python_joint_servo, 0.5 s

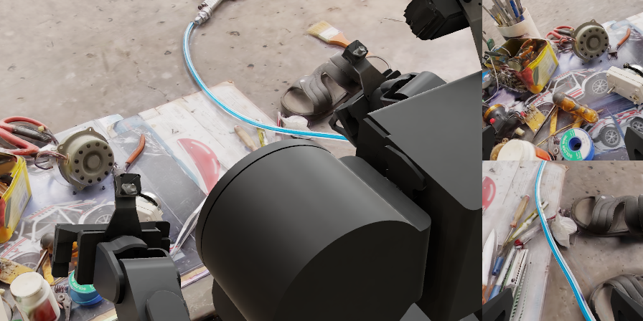R joints -10 12 4 -94 -5 9 52, 502 -227 141, 77 6 -63, 21 -96 17, 74. L joints -5 -11 -6 106 -7 -3 -32, 434 223 165, 93 -1 -37, -14 -94 -32, 99. Camera -296 421 945, 65 -37 -67, -49 -87 0
right.servo_j([-0.178, 0.204, 0.070, -1.634, -0.081, 0.155, 0.899])
right.gripper.move(0.074)
left.servo_j([-0.088, -0.199, -0.097, 1.854, -0.129, -0.055, -0.562])
left.gripper.move(0.099)

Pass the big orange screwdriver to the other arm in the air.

right.servo_j([-0.204, 0.057, 0.113, -1.581, -0.051, 0.069, 1.089])
right.gripper.move(0.059)
